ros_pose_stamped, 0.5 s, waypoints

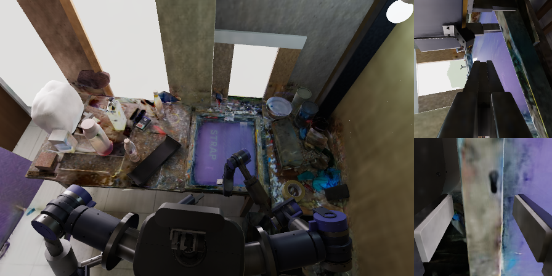R 358 -126 44, -2 0 -100, 100 2 -2, 50. L 272 6 135, 72 -62 -31, -23 20 -95, 0. Camera -150 -40 1371, 53 4 -85, 10 -100 2
right_pose: {position: {x: 0.3580, y: -0.1256, z: 0.0439}, orientation: {x: -0.701, y: -0.713, z: 0.008, w: 0.007}}
right_gripper: {position: 0.0499}
left_pose: {position: {x: 0.2721, y: 0.0056, z: 0.1354}, orientation: {x: -0.338, y: 0.735, z: -0.533, w: 0.246}}
left_gripper: {position: 0.0000}

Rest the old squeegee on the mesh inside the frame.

right_pose: {position: {x: 0.3689, y: -0.1609, z: 0.1340}, orientation: {x: -0.766, y: -0.643, z: 0.001, w: 0.001}}
right_gripper: {position: 0.0900}
left_pose: {position: {x: 0.2717, y: 0.0065, z: 0.1311}, orientation: {x: -0.339, y: 0.736, z: -0.532, w: 0.245}}
